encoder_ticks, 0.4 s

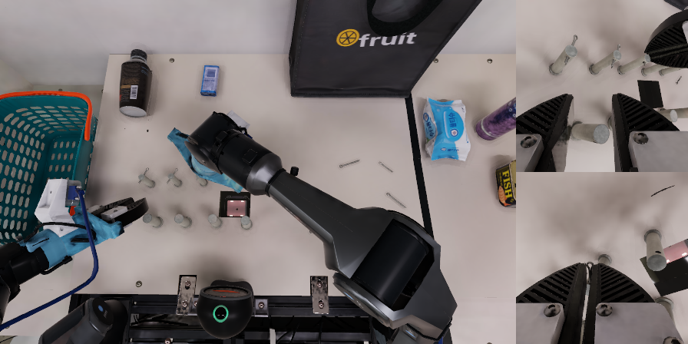R joints 49 120 -99 3 59 85, 299 98 71, 14 25 -96, -55 -79 -28, 4. L joints 36 62 -17 -61 58 74, 220 229 86, 56 -51 -65, -14 -84 53, 32. Camera 107 -24 691, 29 1 -96, 1 -100 -1
2610,3409,916,2082,2715,3012,4,2463,2757,1851,1350,2710,2894,32

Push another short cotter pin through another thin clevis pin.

2611,3408,921,2073,2708,3013,1,2463,2757,1851,1350,2710,2894,33
